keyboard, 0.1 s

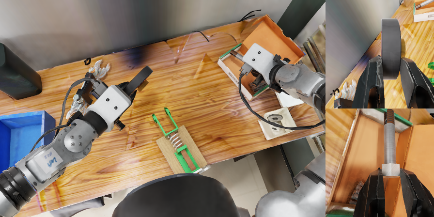R 250 641 329, -18 79 59, 58 -40 71, 19. L -73 535 220, 52 37 77, 71 32 -63, 19. Camera 698, 0 95 31, 100 0 0

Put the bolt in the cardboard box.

R> f2 x19 L> x19
